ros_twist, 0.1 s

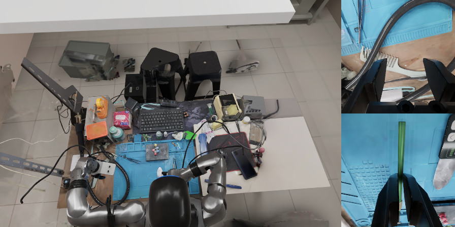R 160 -12 37, 8 -1 -100, 7 100 -1, 6. L 198 314 122, -5 -16 -99, -98 21 1, 47. Camera 34 -2 1045, 44 -2 -90, -7 -100 -2

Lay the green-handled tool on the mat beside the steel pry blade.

right_twist: {linear: {x: -0.001, y: -0.010, z: -0.048}, angular: {x: -0.02, y: -0.01, z: -0.03}}
right_gripper: {position: 0.000}
left_twist: {linear: {x: 0.000, y: 0.000, z: 0.000}, angular: {x: 0.00, y: 0.00, z: 0.00}}
left_gripper: {position: 0.047}
